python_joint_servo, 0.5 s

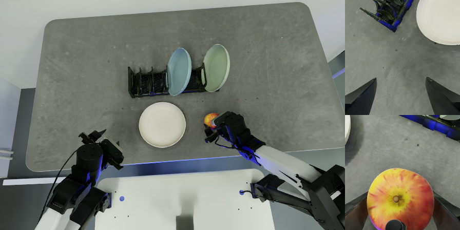R joints 29 77 20 12 -1 -1, 280 -149 33, 60 35 -72, 50 -87 0, 67. L joints -27 33 32 -42 -13 37, 212 239 158, 72 -12 -69, -62 -57 -54, 60. Camera 65 22 853, 30 -1 -96, -6 -100 -1
right.servo_j([0.505, 1.346, 0.357, 0.218, -0.010, -0.025])
right.gripper.move(0.067)
left.servo_j([-0.477, 0.578, 0.558, -0.732, -0.223, 0.643])
left.gripper.move(0.060)

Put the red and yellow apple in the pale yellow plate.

right.servo_j([0.575, 1.204, 0.511, -0.072, 0.032, 0.028])
right.gripper.move(0.050)
